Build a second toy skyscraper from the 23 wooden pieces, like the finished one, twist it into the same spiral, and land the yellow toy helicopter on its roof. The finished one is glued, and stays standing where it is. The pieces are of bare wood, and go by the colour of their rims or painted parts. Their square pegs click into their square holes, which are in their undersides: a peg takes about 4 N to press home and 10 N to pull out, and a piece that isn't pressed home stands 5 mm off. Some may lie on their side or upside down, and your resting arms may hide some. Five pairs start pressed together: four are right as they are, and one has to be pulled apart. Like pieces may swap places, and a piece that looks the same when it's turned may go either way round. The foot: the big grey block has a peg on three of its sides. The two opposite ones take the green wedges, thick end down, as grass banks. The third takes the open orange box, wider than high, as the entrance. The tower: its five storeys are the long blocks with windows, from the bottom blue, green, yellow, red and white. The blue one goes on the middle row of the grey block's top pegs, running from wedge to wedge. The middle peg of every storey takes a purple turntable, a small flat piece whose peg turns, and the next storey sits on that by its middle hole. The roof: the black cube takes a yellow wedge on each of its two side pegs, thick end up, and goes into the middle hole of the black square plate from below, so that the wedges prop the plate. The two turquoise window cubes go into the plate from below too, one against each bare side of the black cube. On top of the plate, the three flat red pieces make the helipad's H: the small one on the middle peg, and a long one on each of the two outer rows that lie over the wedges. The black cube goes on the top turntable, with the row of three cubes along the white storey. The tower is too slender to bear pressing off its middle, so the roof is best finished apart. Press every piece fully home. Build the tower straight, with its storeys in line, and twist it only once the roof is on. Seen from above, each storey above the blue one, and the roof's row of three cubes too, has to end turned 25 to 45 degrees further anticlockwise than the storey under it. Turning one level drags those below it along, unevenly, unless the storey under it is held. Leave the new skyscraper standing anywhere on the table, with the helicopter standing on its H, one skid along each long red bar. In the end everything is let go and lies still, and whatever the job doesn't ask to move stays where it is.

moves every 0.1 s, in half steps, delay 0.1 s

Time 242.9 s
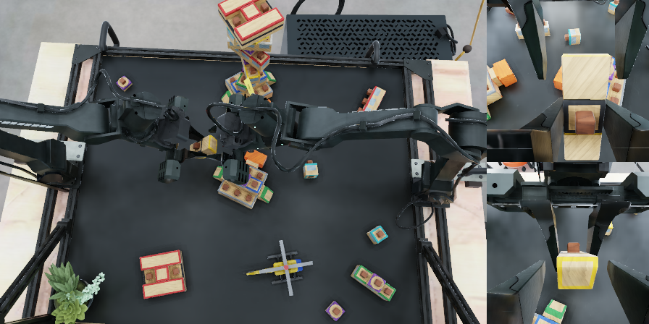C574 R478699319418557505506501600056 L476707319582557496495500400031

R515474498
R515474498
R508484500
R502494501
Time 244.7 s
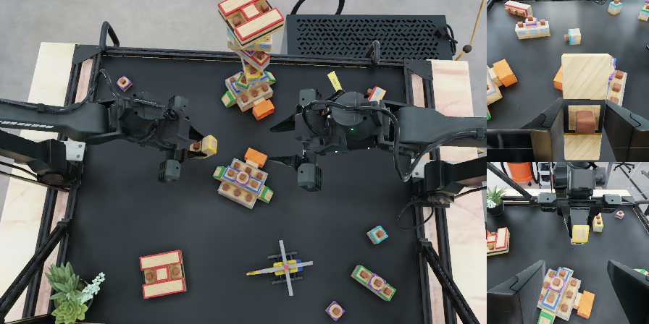C574 R513678311412548505505500600056 L476707319582557496495500400031

R600504483500500508500
R595514483500500508500
R589520484500500508500
R582528488500500508500
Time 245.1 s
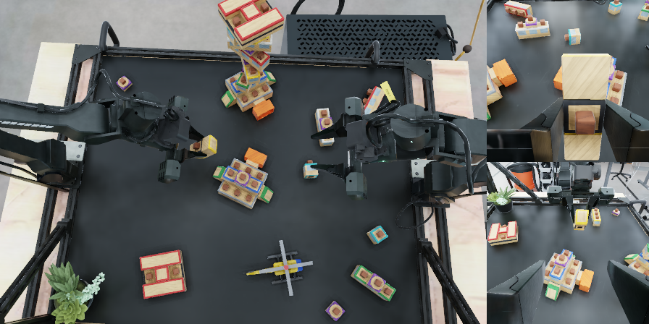C574 R533678307410542505505500600056 L476707319582557496495500400031

R571534490500500506500
R560538491500500506500
R550538492500500506500
R540536496498500506500
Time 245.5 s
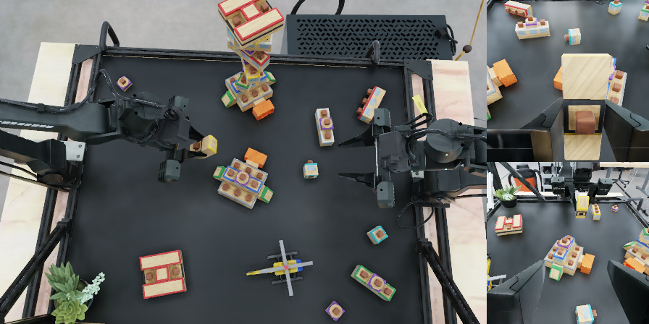C574 R546685305408538505505500600056 L476707319582557496495500400031

R532534498498500506500
R523528498
R515518498
R509512498
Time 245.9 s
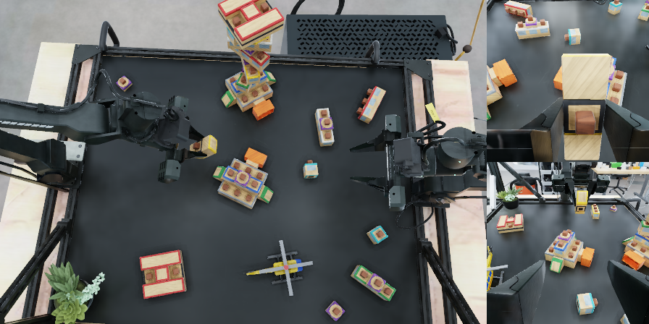C574 R553690305406533505505501600056 L476707319582557496495500400031

R504504499
hold
hold
hold
